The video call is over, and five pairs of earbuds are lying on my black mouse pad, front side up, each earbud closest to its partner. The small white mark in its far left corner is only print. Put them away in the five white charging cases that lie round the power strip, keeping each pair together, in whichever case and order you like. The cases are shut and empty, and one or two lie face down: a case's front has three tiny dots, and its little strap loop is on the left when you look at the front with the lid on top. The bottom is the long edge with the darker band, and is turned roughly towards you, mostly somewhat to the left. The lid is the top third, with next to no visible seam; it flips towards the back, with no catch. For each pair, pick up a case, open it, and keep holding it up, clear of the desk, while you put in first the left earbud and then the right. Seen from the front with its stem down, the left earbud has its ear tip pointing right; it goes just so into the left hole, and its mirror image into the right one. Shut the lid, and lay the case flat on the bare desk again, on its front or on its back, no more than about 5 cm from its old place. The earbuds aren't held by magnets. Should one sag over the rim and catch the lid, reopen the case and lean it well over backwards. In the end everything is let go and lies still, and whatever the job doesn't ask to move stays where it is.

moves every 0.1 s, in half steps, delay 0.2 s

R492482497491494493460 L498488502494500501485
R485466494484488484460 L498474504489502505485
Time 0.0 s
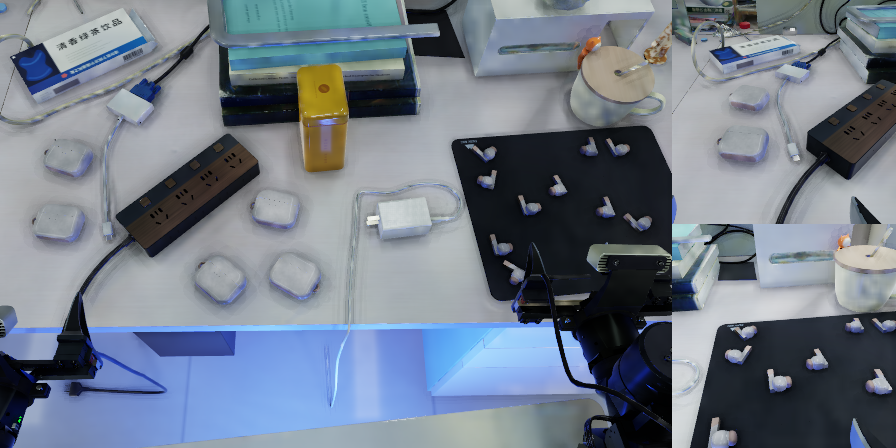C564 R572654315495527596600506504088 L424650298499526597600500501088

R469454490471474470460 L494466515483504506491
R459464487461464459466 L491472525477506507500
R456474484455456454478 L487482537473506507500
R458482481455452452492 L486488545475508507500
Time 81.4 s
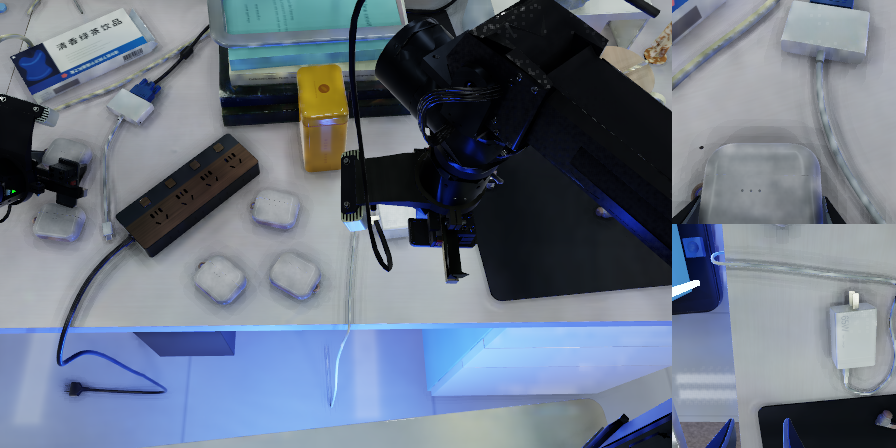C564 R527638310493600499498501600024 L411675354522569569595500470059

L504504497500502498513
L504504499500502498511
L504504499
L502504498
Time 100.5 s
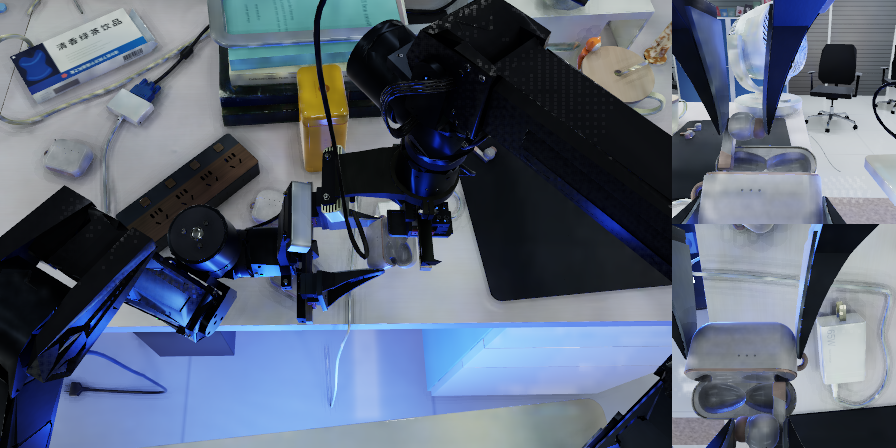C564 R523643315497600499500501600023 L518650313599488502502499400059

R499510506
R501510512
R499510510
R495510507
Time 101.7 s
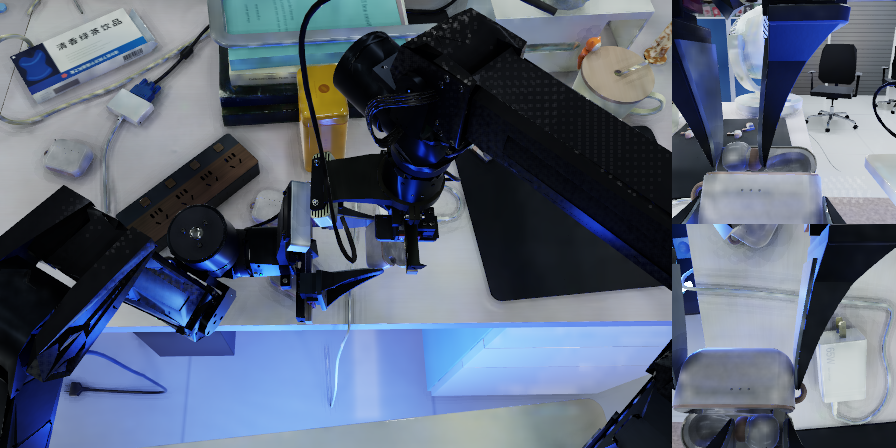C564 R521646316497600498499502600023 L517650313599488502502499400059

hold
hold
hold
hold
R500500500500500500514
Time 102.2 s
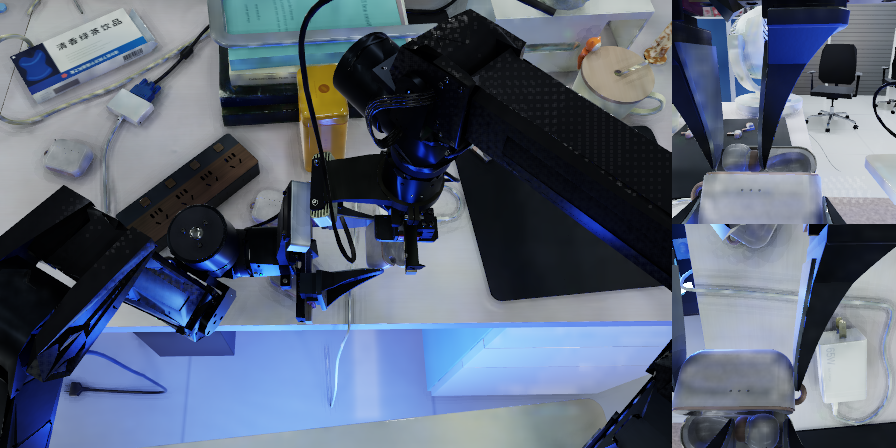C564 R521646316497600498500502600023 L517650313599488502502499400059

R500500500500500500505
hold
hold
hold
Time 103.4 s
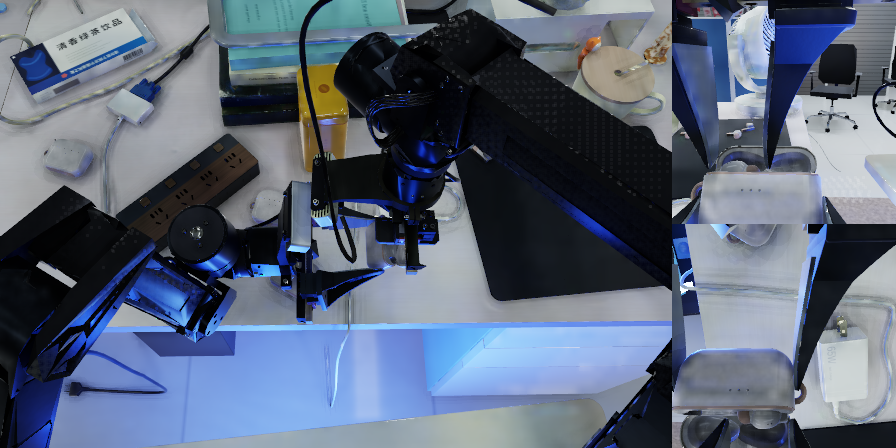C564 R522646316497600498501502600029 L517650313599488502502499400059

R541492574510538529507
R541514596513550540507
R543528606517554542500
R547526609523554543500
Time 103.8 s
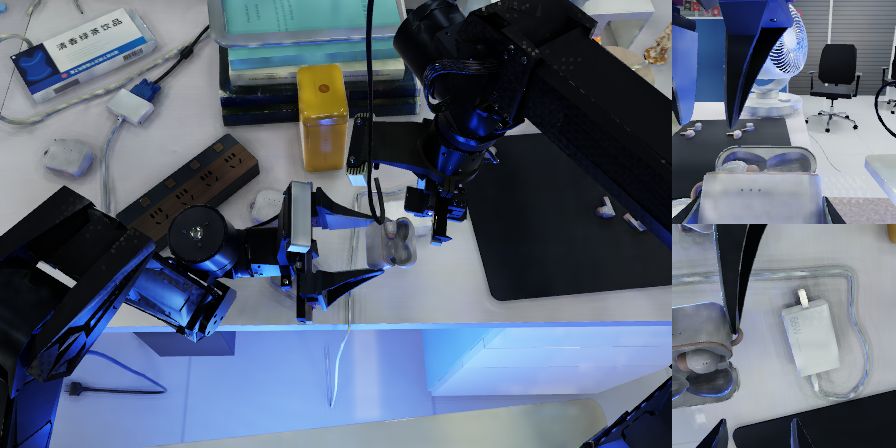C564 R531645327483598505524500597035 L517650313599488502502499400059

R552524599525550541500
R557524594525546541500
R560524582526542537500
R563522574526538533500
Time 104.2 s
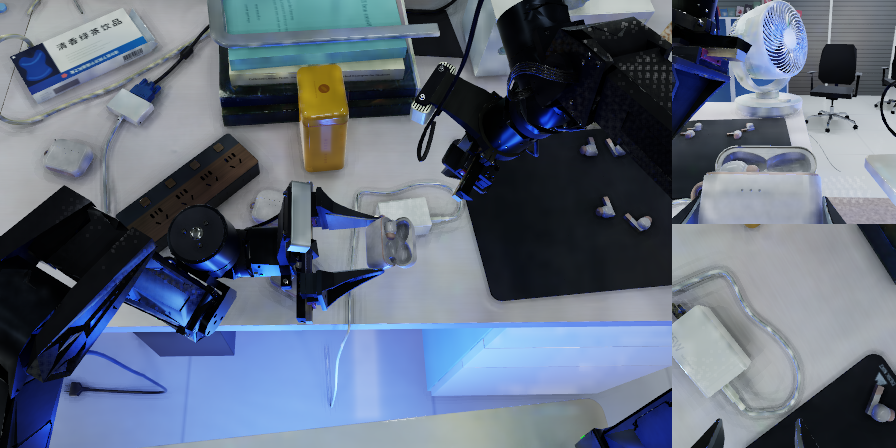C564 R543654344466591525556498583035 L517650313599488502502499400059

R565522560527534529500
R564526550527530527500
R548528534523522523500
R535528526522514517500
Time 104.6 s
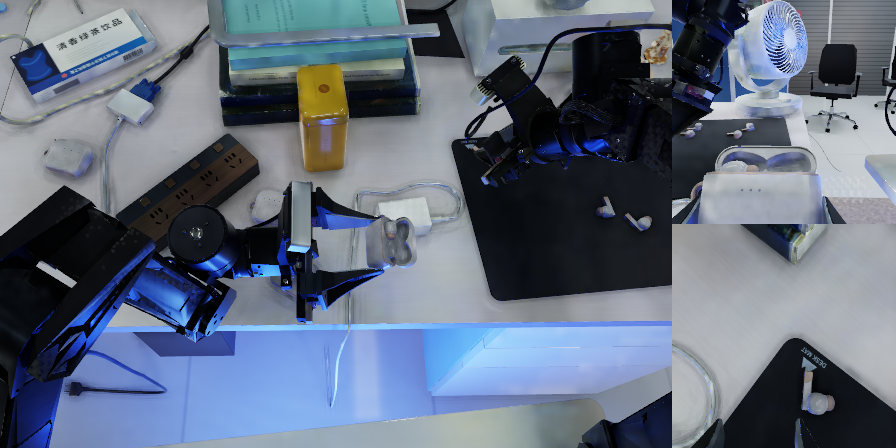C564 R557662354460580545575501566035 L517650313599488502502499400059

R516524518515506510500
R507522511509502507500
R499506510507500505500
R497498508506498503500
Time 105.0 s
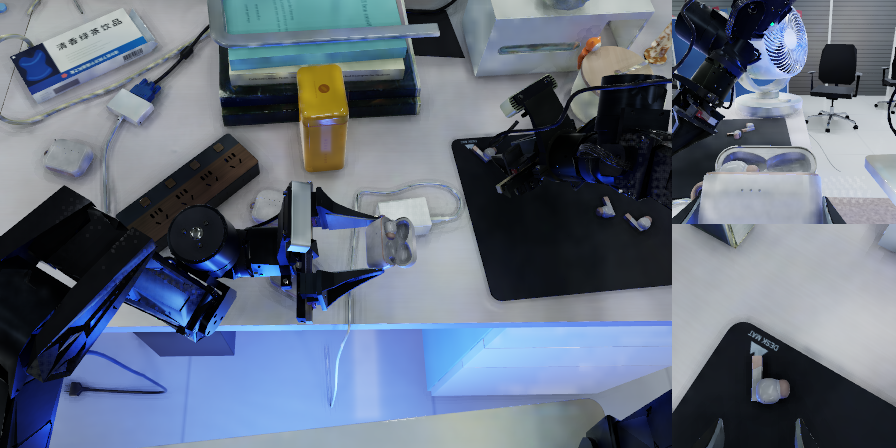C564 R562669356459574553580501560035 L517650313599488502502499400059

R497492508506498503500
R497492506
R497492506
R497494506
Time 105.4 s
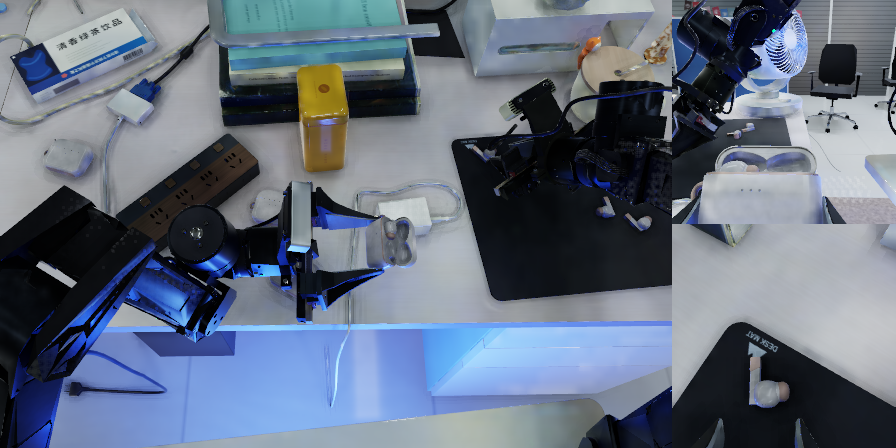C564 R562670356458573554580501560035 L517650313599488502502499400059

R498496504
R498496502
hold
hold
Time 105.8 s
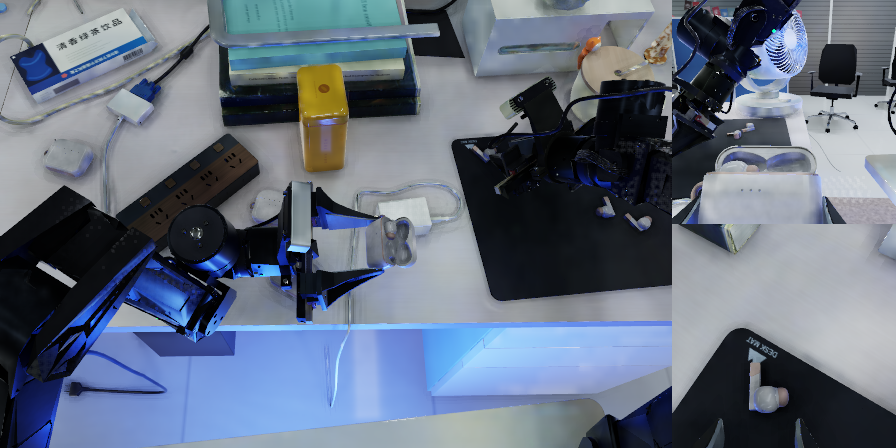C564 R562669357457572555580501560035 L517650313599488502502499400059

hold
R497516512500498500500
R493530521500494500500
R491536521
R490530517
R493516511
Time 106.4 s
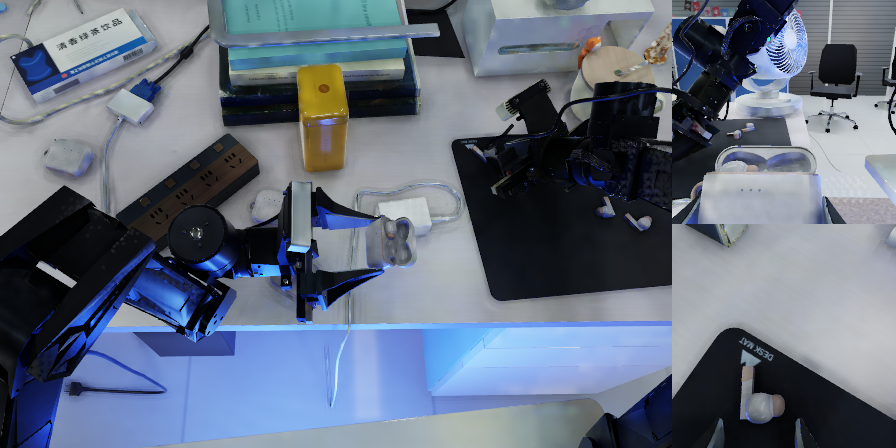C564 R561674359456573553579503561035 L517650313599488502502499400059

R497506506
hold
hold
hold
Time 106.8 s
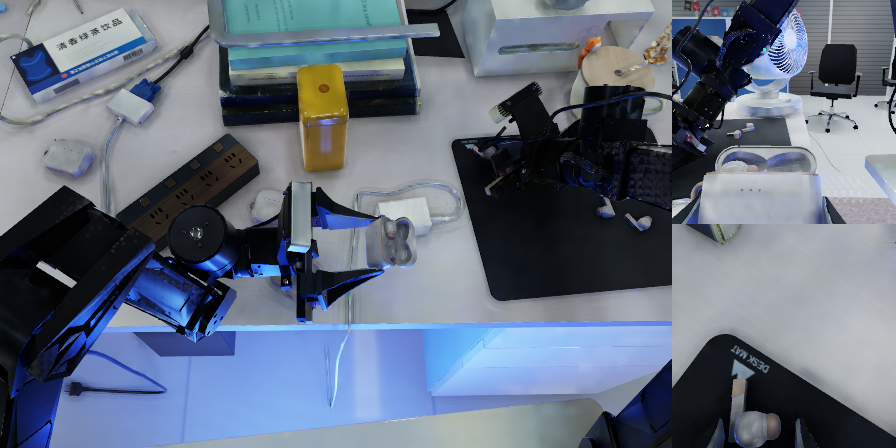C564 R560676360456572554578502562035 L517650313599488502502499400059

R500502500500500498482
R500502500500500498482
R502502498500502498490
R502502500500502500494
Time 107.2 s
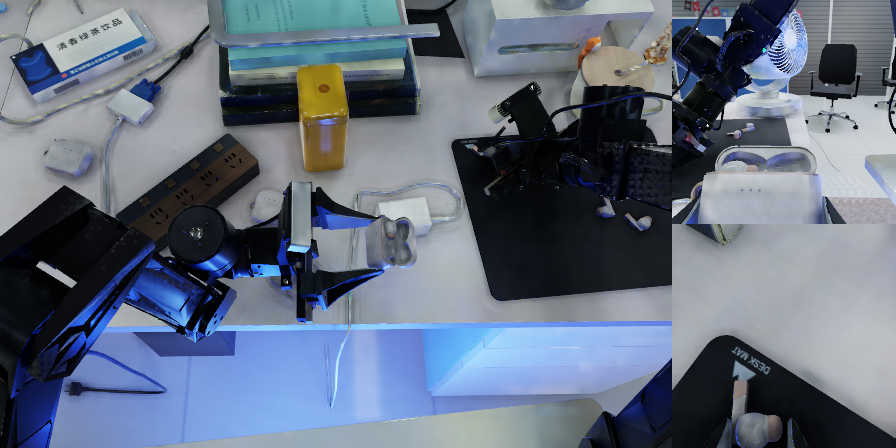C564 R560676360456572554578501562024 L517650313599488502502499400059

R502502498498502500494
R502502498498502500494
R502502498498502500504
hold
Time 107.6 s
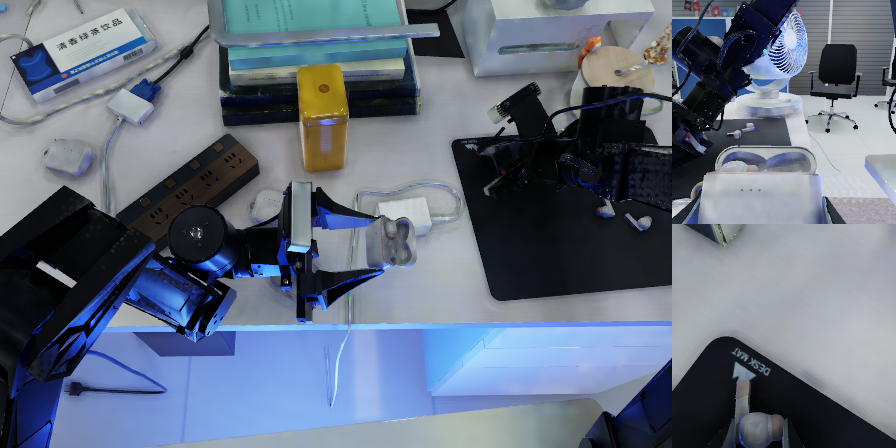C564 R560676360456571554578501562023 L517650313599488502502499400059

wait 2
R496474501498498498500
R490448503497496496500
R462422495495486491500
R441412487493478489500
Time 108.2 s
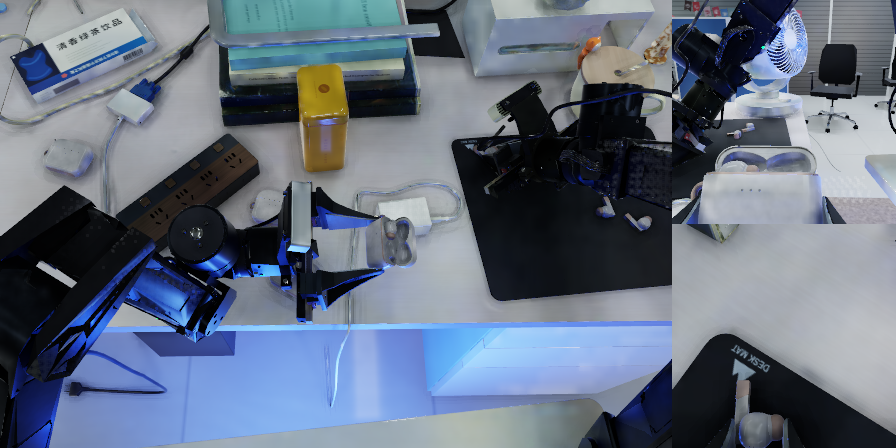C564 R560673360457574552579502562023 L517650313599488502502499400059

R424422462488470482500
R420432446485468478500
R418438426483462474500
R420440414483458472500
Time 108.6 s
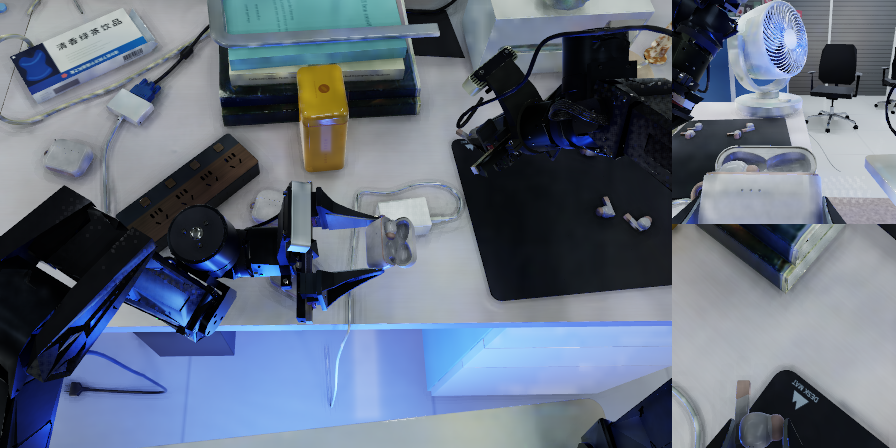C564 R547658355459582539568499574023 L517650313599488502502499400059

R428446398484454468500
R435448389484452466500
R450452381486448464500
R461454376487444462500
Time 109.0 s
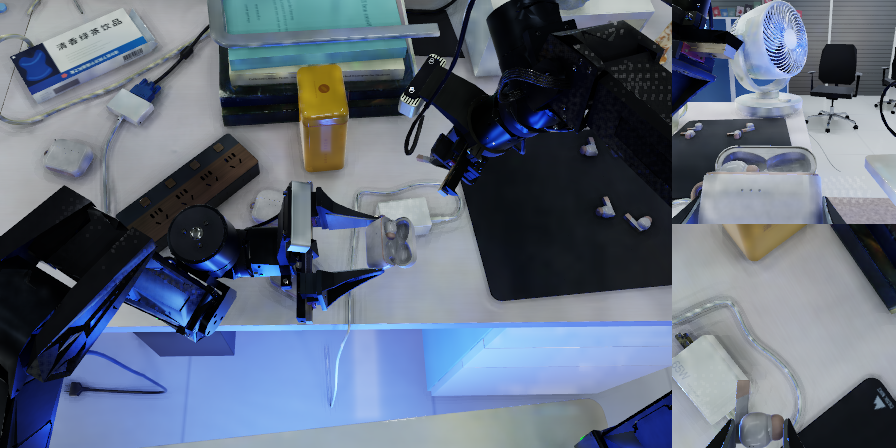C564 R532648337469593518543497590023 L517650313599488502502499400059

R474464384490446463500
R483472395492448465500
R490492430495464477500
R491508459498476486500
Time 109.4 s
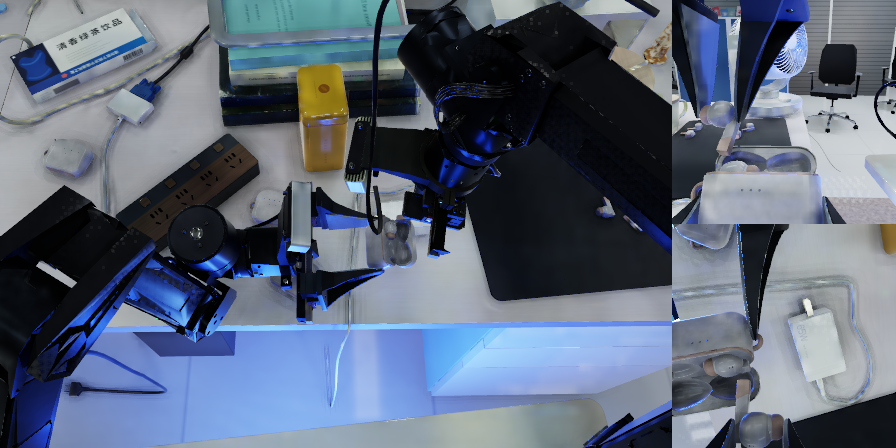C564 R526641315490599504508497600023 L517650313599488502502499400059

R494510485501490494500
R495502495
R496498500
R496498500
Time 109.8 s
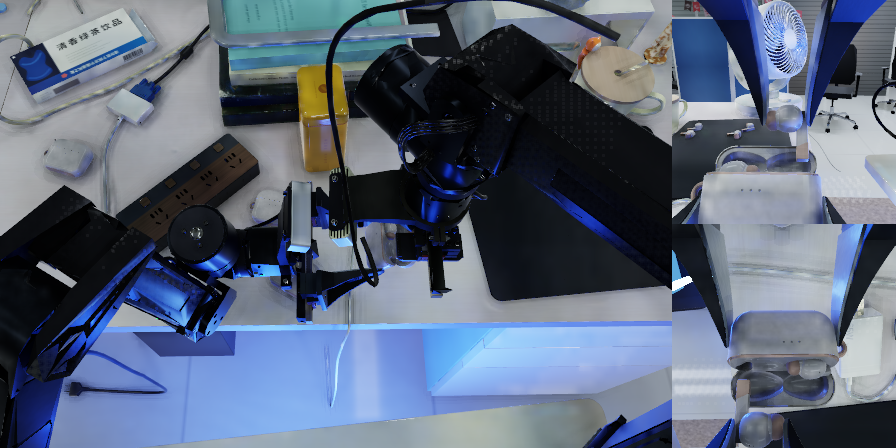C564 R525642310497600502499498600023 L517650313599488502502499400059

R496498500
R494498499
R496498500
R496498501
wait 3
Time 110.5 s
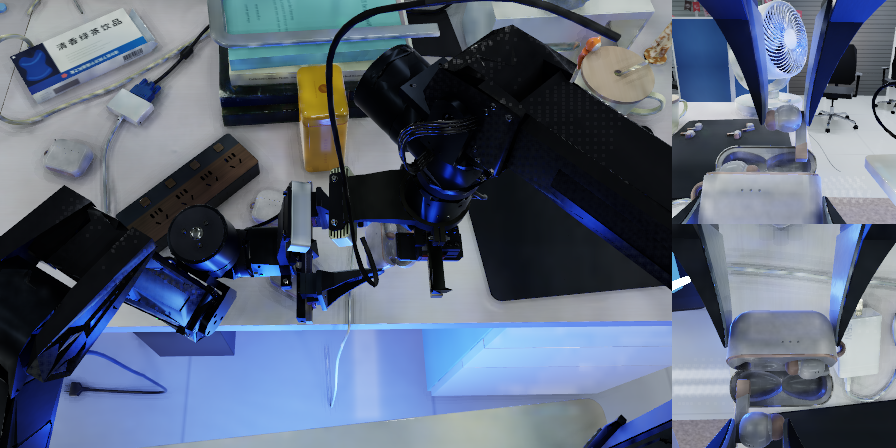C564 R525642310496600503498497600023 L517650313599488502502499400059

R494502499
R492506499500498502500
R490508499
R490512499
R492512499
R492514499
R497512494
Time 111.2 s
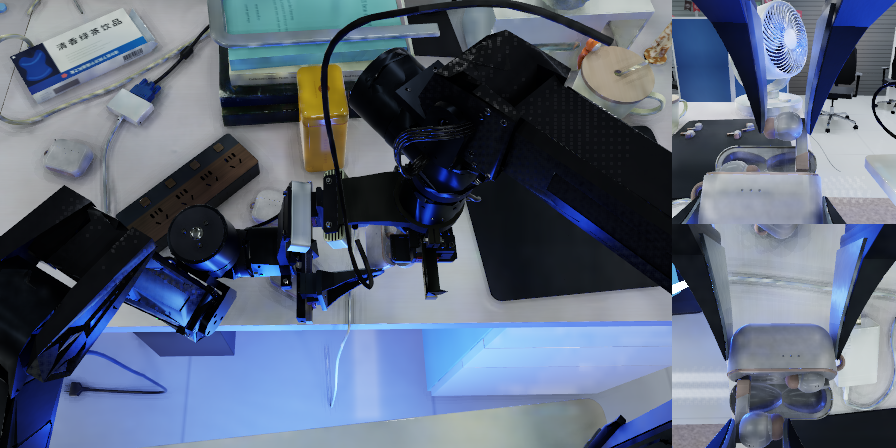C564 R523643310495600503497497600023 L517650313599488502502499400059

R499510488
R499510492
R496508498
R496508498
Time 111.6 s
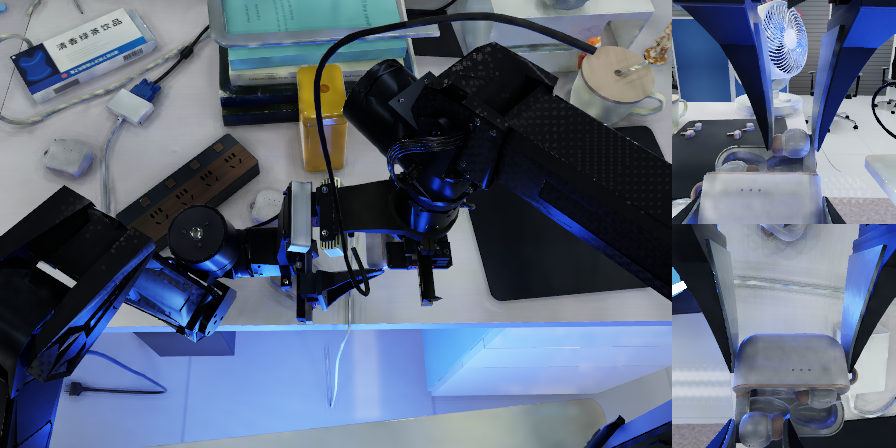C564 R523645308495600503497497600023 L517650313599488502502499400059

R494508499
R494510501
R491512505
R494508503
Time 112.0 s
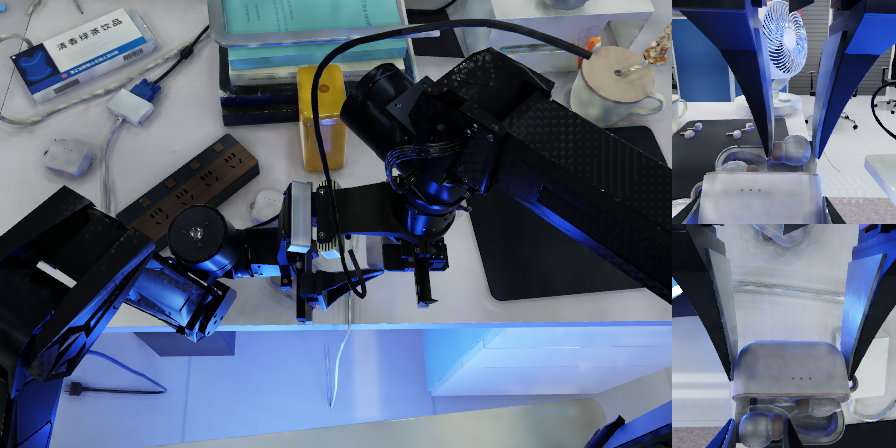C564 R522645308495600503497497600023 L517650313599488502502499400059

R496504501
hold
hold
R498502500500502500514
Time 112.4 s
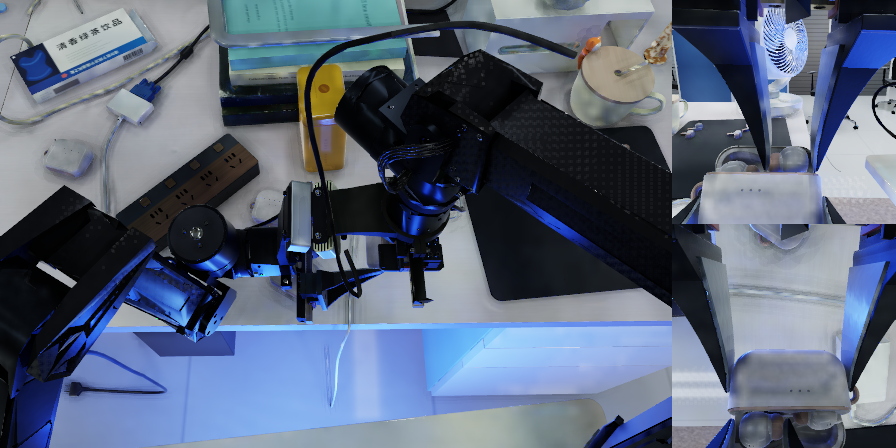C564 R521646309495600503497497600023 L517650313599488502502499400059

R498502498500502500505
hold
hold
R510490499
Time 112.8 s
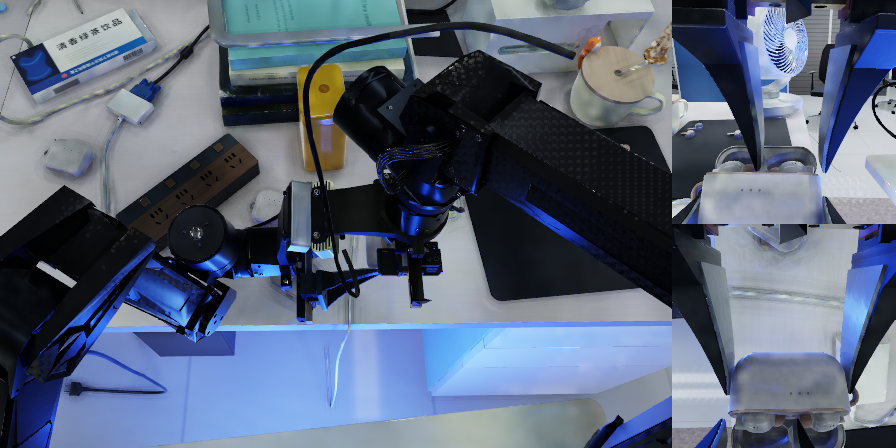C564 R521646309495600503497497600029 L517650313599488502502499400059

R518478498
R538484515496500518494
R553498531494500535494
R545522526495498540500
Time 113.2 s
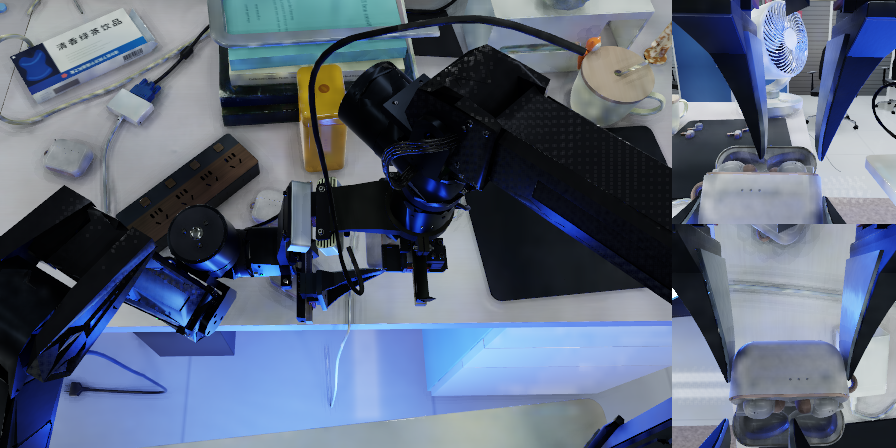C564 R524645309491600501499499600026 L517650313599488502502499400059

R521536509499494538500
R492534501501492524500
R477528503504496513500
R475506503503496506500
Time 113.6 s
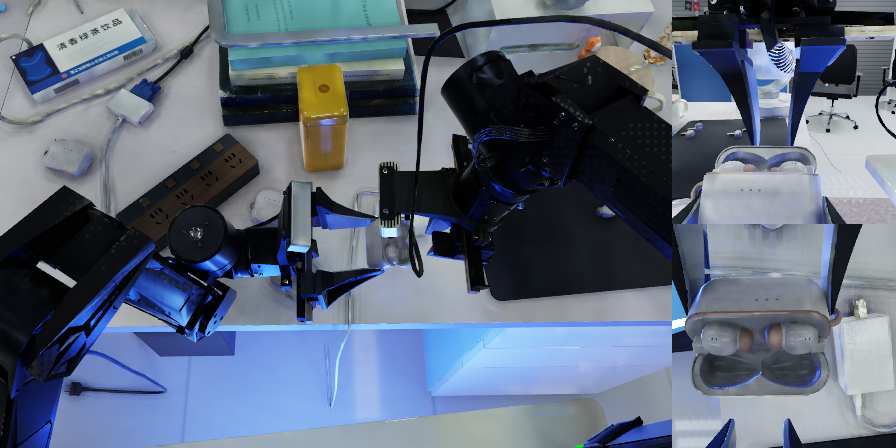C564 R531651312471596498500502600024 L517650313599488502502499400059

R484488500
R486474500
R482468498
R474470497
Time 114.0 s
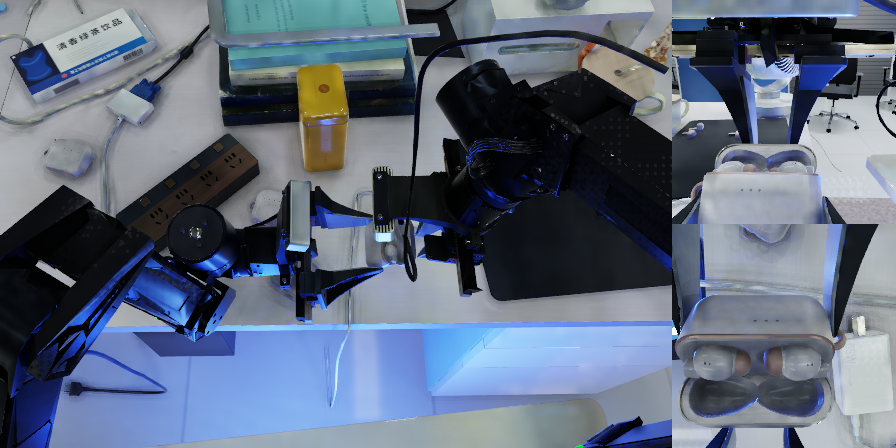C564 R529650313471596499499500600024 L517650313599488502502499400059

R470476496
R472482497
R470486496
R478492497
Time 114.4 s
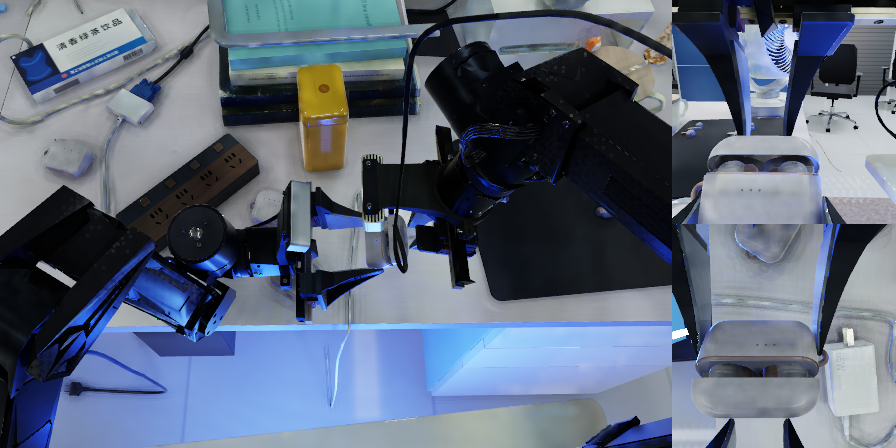C564 R524646313470595500498500600024 L517650313599488502502499400059

R480494498
R484496498
R484498498
R492486497500500498500
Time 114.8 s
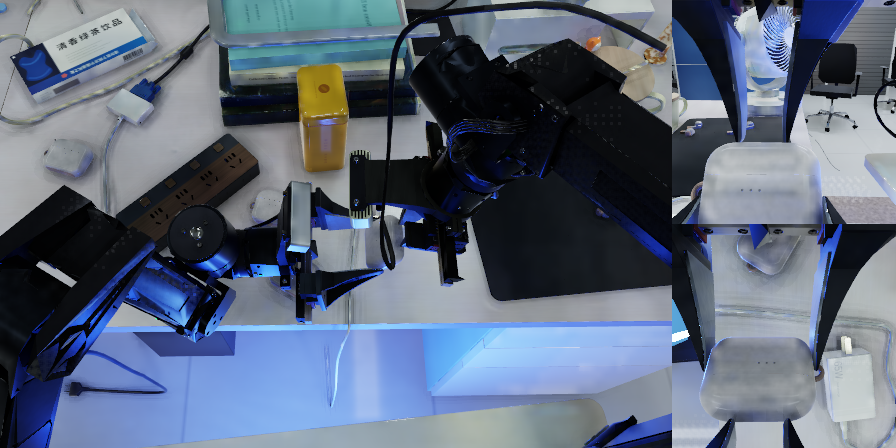C564 R523645313471596500499500600024 L517650313599488502502499400059

R500474498499500492500
R504480499499500494500
R508496497
R504502499
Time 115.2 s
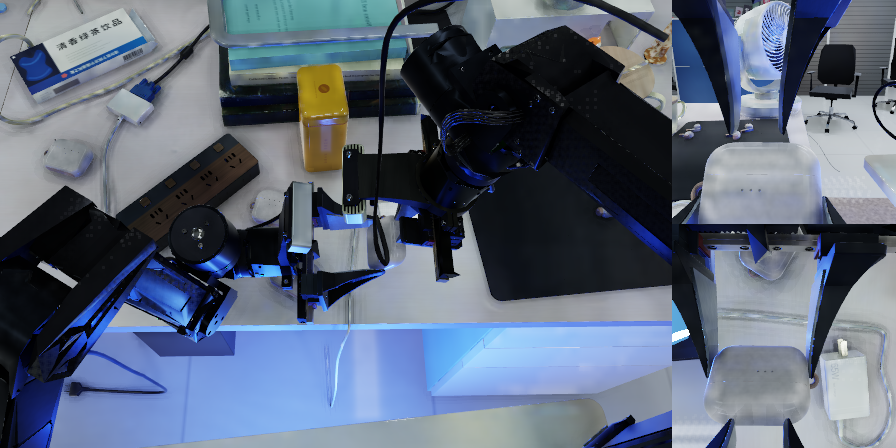C564 R522641313473596500498500600024 L518650313599488501501500400059

hold
hold
hold
hold
hold
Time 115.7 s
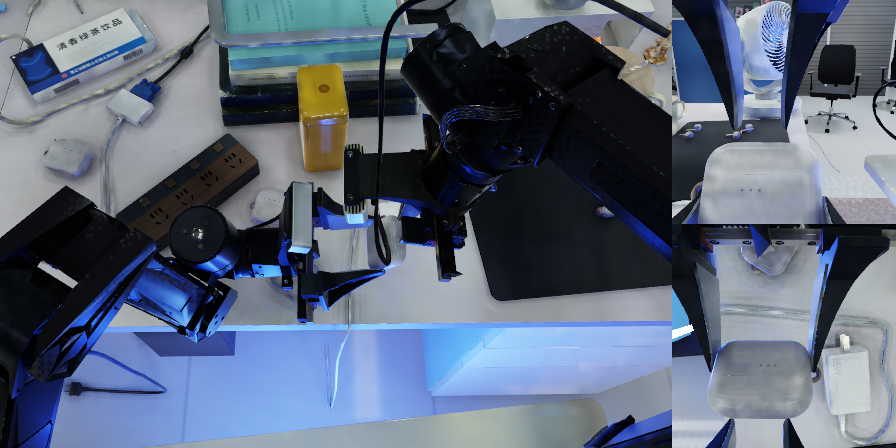C564 R522641312474597499499501600024 L518650313599488502502500400059

hold
R524490499500500498500 L485488508494494503490
R546480500500500496500 L470474514489486507490
R564472490501498490500 L462464532484474512490
R569472482502496486500 L463470542482468516490
R570480470500496482500 L460488543479464522490
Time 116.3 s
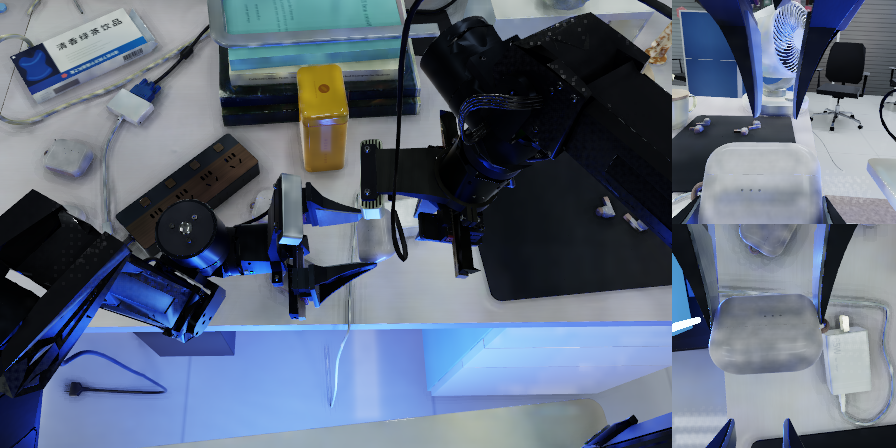C564 R530639313477597499500501600024 L513645315599492511510493401059

R569486466499498478500 L457502537477464525490
R544500469498496480500 L450514526478464530490
R523512477498496484500 L443522519480464532490
R508512487499498492500 L435536506479466536490
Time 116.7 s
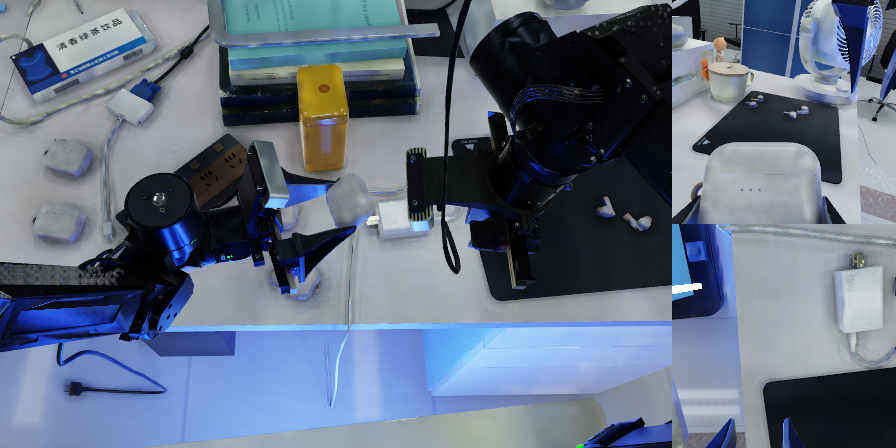C564 R541635308489599499500501600024 L505642323593509535536484408059

R503504494 L428544497479466538490
L418560482479468544490
L409568471478468548490
L404584458478472550490
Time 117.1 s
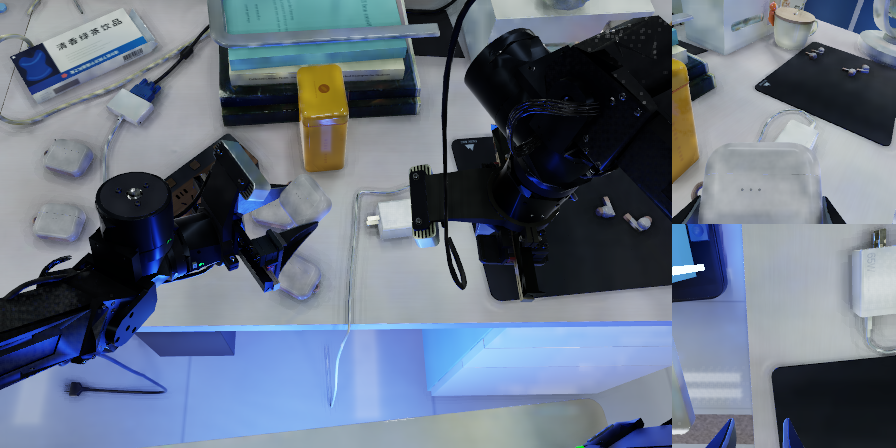C564 R542637306493600498499501600024 L491649322578536552560484421059

L403592450478476550490
L419592452481484540490
L437586458486490531490
L465562474494496517490
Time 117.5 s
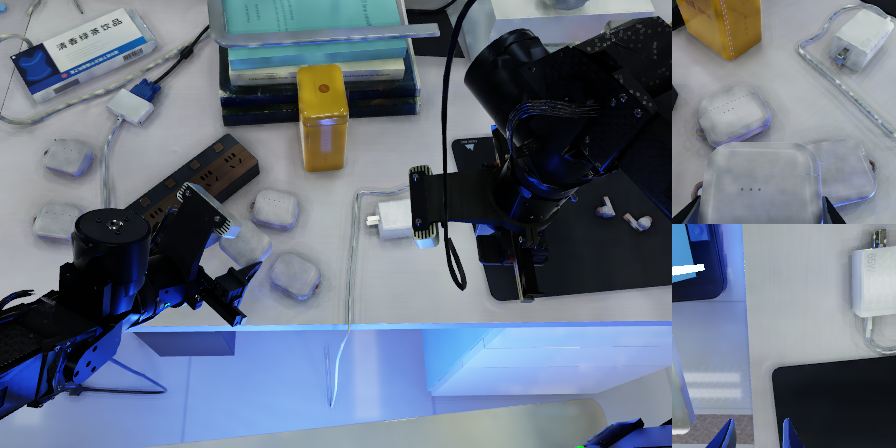C564 R542637306493600499499501600024 L473665314553564556576495435059

L486542486499500508490
L498518500
L504506502
L504502502
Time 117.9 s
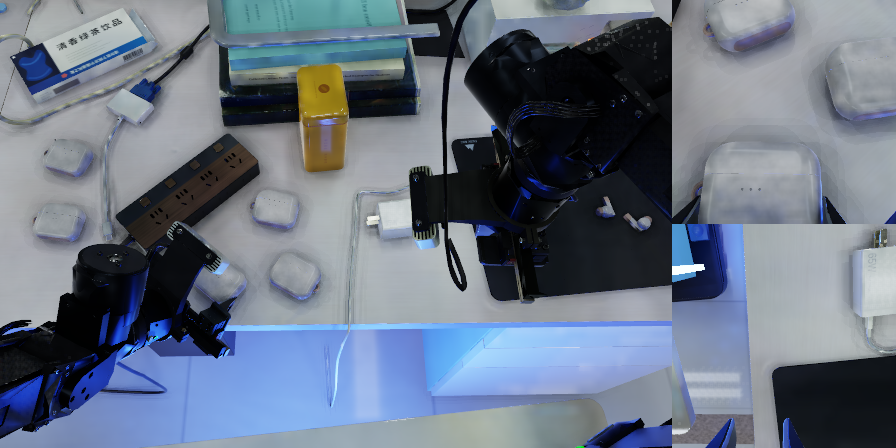C564 R542637306493600499498501600024 L467675309546570555577499437059

L504502500
L504502500500502500514
L504502500500502500513
L504502500500502500511
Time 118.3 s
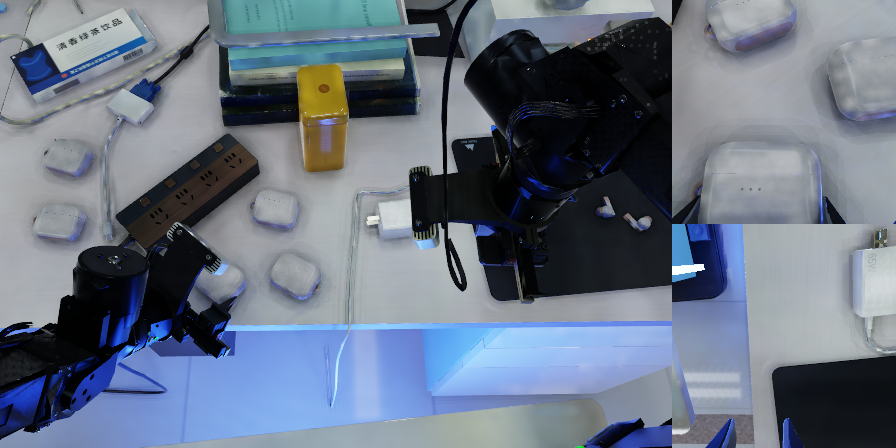C564 R542637306493600499498501600024 L467675310546569556577500437060

L502500500
hold
hold
hold
